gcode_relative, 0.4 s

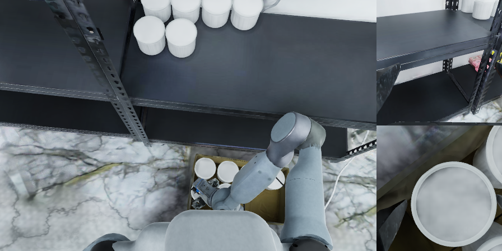R 214 -10 -481, 21 25 -95, 76 -65 0, 100. L 294 575 100, 84 -48 -26, -48 -87 3, 101. Camera 93 42 887, 29 0 -96, 1 -100 0

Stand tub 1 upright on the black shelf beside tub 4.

T1 G91 G1 X-0.3 Y0.0 Z-5.3 A-0.2 B0.1 C0.5 S50.8
